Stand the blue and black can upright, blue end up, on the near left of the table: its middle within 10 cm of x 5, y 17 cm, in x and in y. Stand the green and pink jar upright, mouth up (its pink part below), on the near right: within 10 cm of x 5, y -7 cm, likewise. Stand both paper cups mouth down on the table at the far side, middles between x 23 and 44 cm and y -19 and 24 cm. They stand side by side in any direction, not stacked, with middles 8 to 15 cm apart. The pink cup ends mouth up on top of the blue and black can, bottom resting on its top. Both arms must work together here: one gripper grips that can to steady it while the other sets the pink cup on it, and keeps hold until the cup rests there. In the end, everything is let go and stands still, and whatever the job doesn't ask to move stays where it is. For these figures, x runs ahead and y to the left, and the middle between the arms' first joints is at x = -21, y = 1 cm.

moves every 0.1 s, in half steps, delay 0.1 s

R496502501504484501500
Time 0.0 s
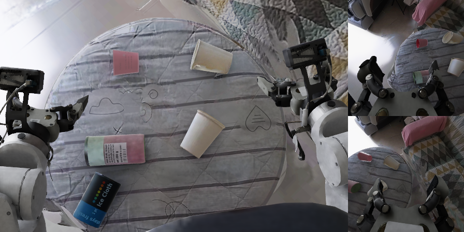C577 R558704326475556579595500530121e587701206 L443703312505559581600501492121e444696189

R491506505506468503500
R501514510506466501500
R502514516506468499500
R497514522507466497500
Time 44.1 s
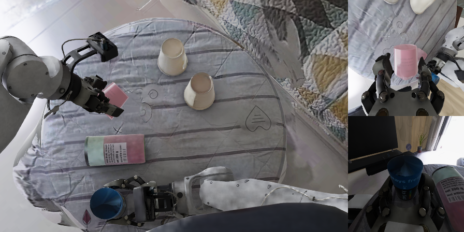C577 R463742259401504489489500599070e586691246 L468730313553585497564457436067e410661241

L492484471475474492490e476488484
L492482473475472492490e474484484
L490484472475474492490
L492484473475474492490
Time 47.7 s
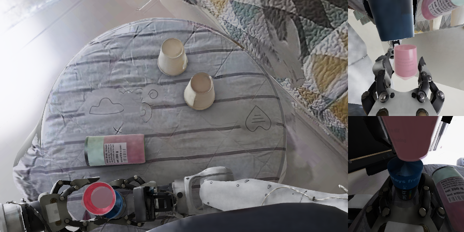C577 R463742259401504489489500599070e586691246 L469717262591532528474489596067e384644191

L501508494492488489490
L501512492490486488490
L501512492490488488490
L501506494495494495490
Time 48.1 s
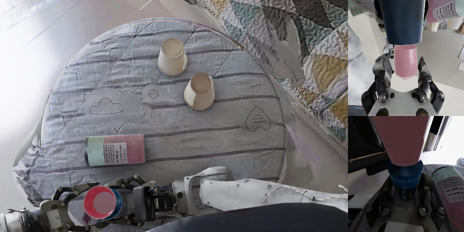C577 R463742259401504489489500599070e586691246 L469718260590527534466498594067e385645190

hold
hold
hold
hold
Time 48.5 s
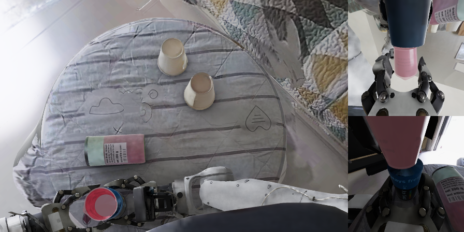C577 R463742259401504489489500599070e586691246 L470719259590526535464500593067e385645190

L499502504
L503506507
L505508509
L505506507
L503506505
L502508502
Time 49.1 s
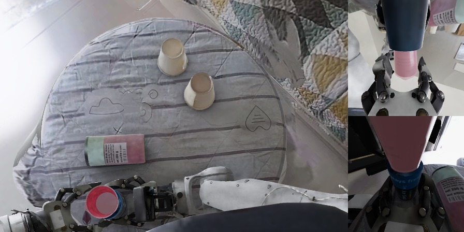C577 R463742259401504489489500599070e586691246 L470720261590526535464500593067e385647190

L502508500
L500500500
L500500500
hold
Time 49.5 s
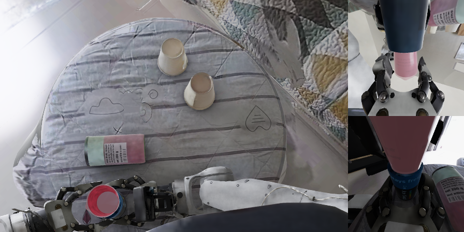C577 R463742259401504489489500599070e586691246 L471720261590526535464500593067e386648190

hold
hold
L500500500500500498525
L500500500500500498525
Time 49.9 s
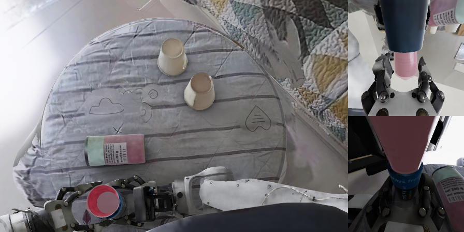C577 R463742259401504489489500599070e586691246 L471720261590526535464500593069e386648190

L500500500500500500520
hold
hold
hold
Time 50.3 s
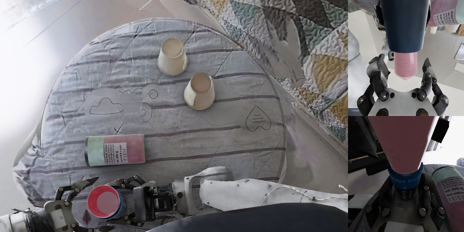C577 R463742259401504489489500599070e586691246 L471720261590526535464500593090e385647190

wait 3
L477488495499506506500
L451478487497510510500
L437474505497516518500
L436478521497520522500
L456484526500512516500
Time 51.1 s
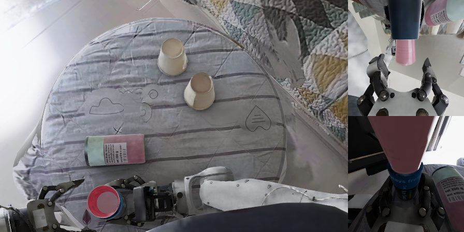C577 R463742259401504489489500599070e586691246 L462716259591534525473501596090e383640192

R500500500500500500534 L465492533500510516500
R500500500500500500534 L466496538497516520500
R500500500500500502527 L470498556501514522508
R498498500500500502508 L480504556503514523507
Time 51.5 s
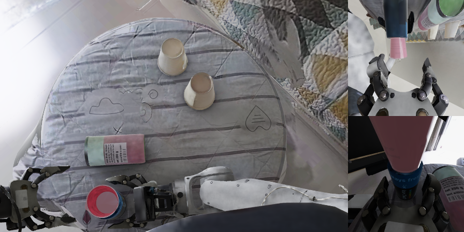C577 R463742259401504489489500599098e586691246 L454716266587547514484500599092e383639194

R498498498 L493508551503512521512
R499498496 L498512554503510519509
R526494500 L509518548501508518509
R554490504 L516524545501506520505
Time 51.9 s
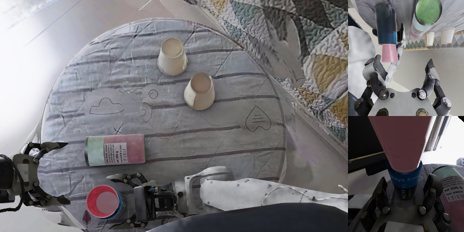C577 R464741259401503489489500599102e587690246 L452719275579560507492498600106e385646201

R573494511 L518520533502506514505
R577494513 L514516526503504510500
R575494511 L511518522501502510500
R575496511 L514516516501502508500
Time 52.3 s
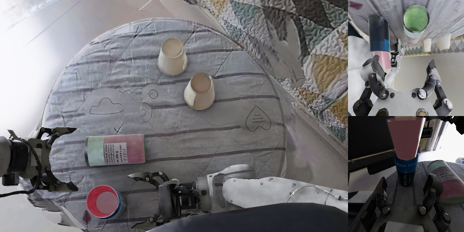C577 R477740260401503489489500599102e597687246 L454723282572569506496496600111e387648208

R575496511502500498500 L514518514501500508500e503496523
R577496511 L514520512501498508500e503492523
R549496507e535490485 L507512505
R549498507e533490482 L510510503501500504500
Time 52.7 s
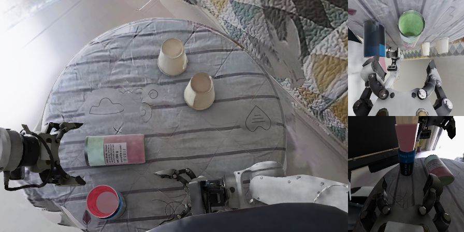C577 R491739262401504489489499599102e608683245 L456727285568573507495495600111e387649212

R562494507 L509516507
R575500511 L513518506499500504500
R549500507 L508512503e502490516
R549498507 L508508503502500502500e500486516
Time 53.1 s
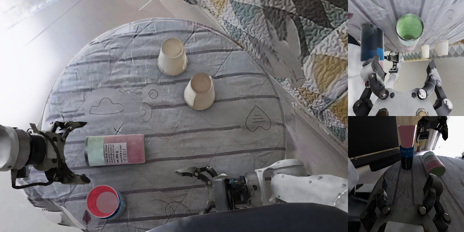C577 R503738263401504489489499599102e615680242 L458729286566575508495494600111e388650214

R562492507 L503512505501500506500
R575496513 L505514505
R549498509 L510508501
R549496507 L506508503500498502500
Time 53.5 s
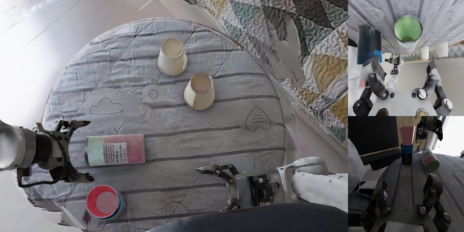C577 R514737264401504489489499599102e620675241 L459731287564576508495493600111e389648217

R562492507 L504510503501498504500e500490512
R575492513 L508510501e500490514
R549496511 L504506499
R549494511 L504504501500500502500
